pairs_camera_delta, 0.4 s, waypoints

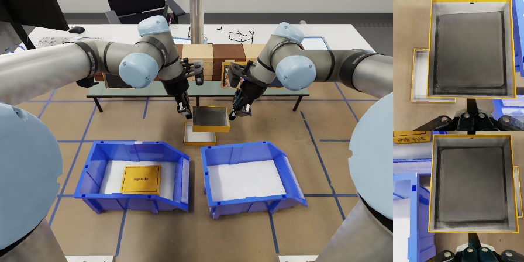R 122 -49 774, -39 66 64, -3 -71 71, 0. L -26 -53 766, 27 67 69, 4 71 -71, 0. Camera 759, 0 -62 -78

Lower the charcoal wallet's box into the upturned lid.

R: position x=-34 y=+21 z=+93 rotation rx=-1.5 ry=-0.1 rz=+1.4 | L: position x=-34 y=+19 z=+93 rotation rx=-1.5 ry=+1.0 rz=+0.5
